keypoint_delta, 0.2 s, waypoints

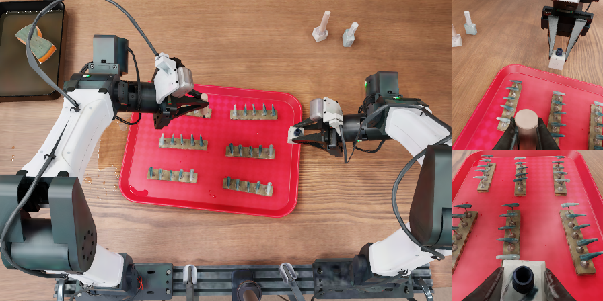R 155 794 279, -88 46 8, 11 4 99, 27. L -53 705 315, 91 40 12, 17 -9 -98, 13. Camera 891, 0 96 29, 100 0 0

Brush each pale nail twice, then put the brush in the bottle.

R523499484500495539495491484 L555483510498502496505498472
